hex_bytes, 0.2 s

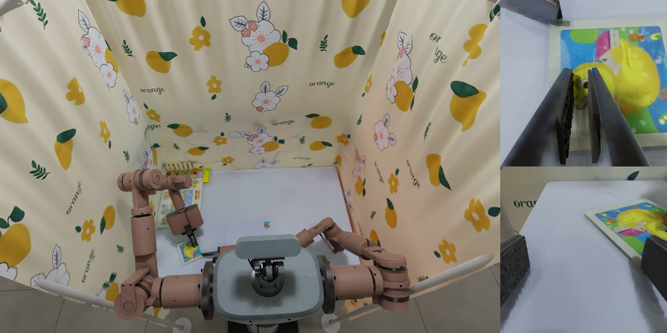R -247 1268 331, -95 32 2, 2 0 100, 82. L -300 1264 429, 23 80 -56, -92 0 -38, 9. Camera 1288, -2 82 57, 100 3 0

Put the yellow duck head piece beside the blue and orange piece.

8008008008008008000097E87FE82C800800800E55
